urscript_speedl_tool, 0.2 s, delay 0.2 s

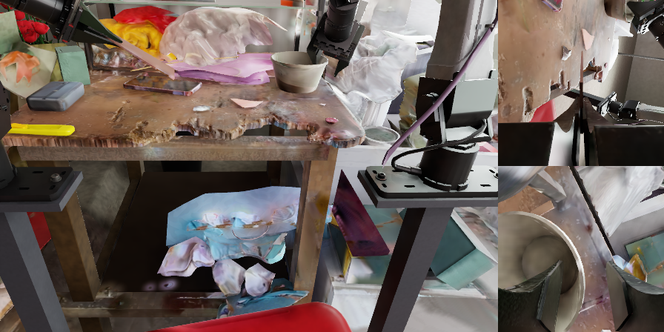R 195 214 852, 14 70 70, 90 21 -38, 47. L -241 130 663, 69 49 54, 52 -85 11, 2. Camera 274, 2 51 86, 100 -3 0

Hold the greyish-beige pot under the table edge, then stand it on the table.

speedl(in_tool([0.005, 0.000, -0.012, -0.02, -0.01, -0.01]), a=5) # right
rq_move(255) # right
speedl(in_tool([0.000, 0.000, 0.000, 0.00, 0.00, 0.00]), a=5) # left
rq_move(255) # left
